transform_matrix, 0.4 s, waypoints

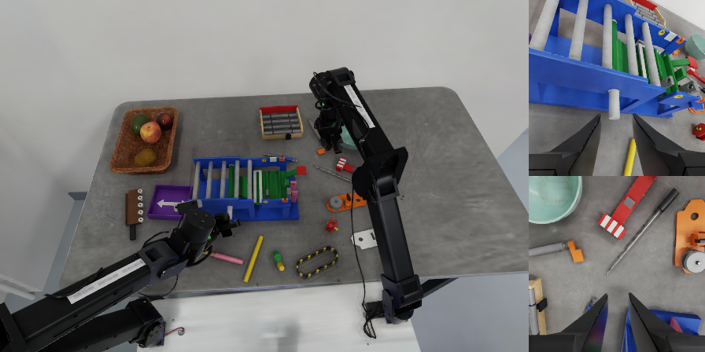R 459 -207 141, 5 -9 -100, -100 -6 -4, 20. L 241 116 136, 72 -33 -61, -6 -90 42, 29. Camera -134 23 865, 57 -4 -82, -8 -100 -1
right matrix: 0.053 -0.997 0.050 0.459 -0.995 -0.057 -0.086 -0.207 0.089 -0.045 -0.995 0.141; gripper: 0.020
left matrix: 0.695 -0.061 0.716 0.241 0.265 -0.904 -0.334 0.116 0.668 0.422 -0.613 0.136; gripper: 0.029

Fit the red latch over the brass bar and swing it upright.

right matrix: -0.275 -0.961 -0.013 0.469 -0.959 0.275 -0.068 -0.255 0.069 -0.006 -0.998 0.120
left matrix: 0.695 -0.062 0.716 0.241 0.265 -0.904 -0.335 0.116 0.668 0.423 -0.612 0.136; gripper: 0.028
